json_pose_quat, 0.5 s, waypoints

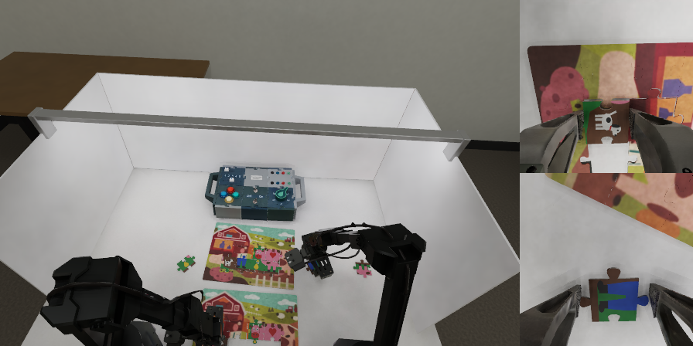R 318 -213 12, 0 0 -100, 92 38 0, 60. L 56 88 17, 1 -1 -100, 100 -2 1, 43. Camera -102 -35 935, 68 3 -74, 7 -100 2
{"right": {"position": [0.318, -0.213, 0.012], "rotation": [0.000, -0.556, -0.831, -0.002], "gripper": 0.060}, "left": {"position": [0.056, 0.088, 0.017], "rotation": [0.007, 0.714, 0.700, 0.002], "gripper": 0.043}}

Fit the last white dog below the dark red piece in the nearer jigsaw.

{"right": {"position": [0.314, -0.213, 0.011], "rotation": [0.006, -0.556, -0.831, 0.003], "gripper": 0.033}, "left": {"position": [0.056, 0.087, 0.017], "rotation": [0.007, 0.713, 0.701, 0.002], "gripper": 0.058}}
